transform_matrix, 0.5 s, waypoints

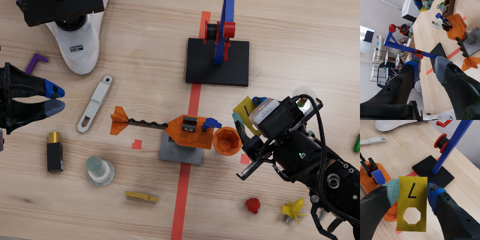R 322 -92 196, 66 60 -46, 73 -65 20, 33. L 275 185 277, 21 -93 -29, -53 14 -84, 17. Camera 56 -18 910, 31 4 -95, 12 -99 0
right matrix: 0.178 0.732 0.657 0.322 0.467 -0.651 0.599 -0.092 0.866 0.200 -0.458 0.196; gripper: 0.033
left matrix: -0.821 -0.530 0.210 0.275 -0.328 0.137 -0.935 0.185 0.467 -0.837 -0.286 0.277; gripper: 0.017

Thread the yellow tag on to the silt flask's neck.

right matrix: 0.294 0.624 0.724 0.345 0.252 -0.782 0.570 -0.208 0.922 0.015 -0.387 0.123; gripper: 0.000
left matrix: -0.315 -0.830 0.460 0.252 -0.287 -0.379 -0.880 0.205 0.905 -0.409 -0.119 0.271; gripper: 0.018
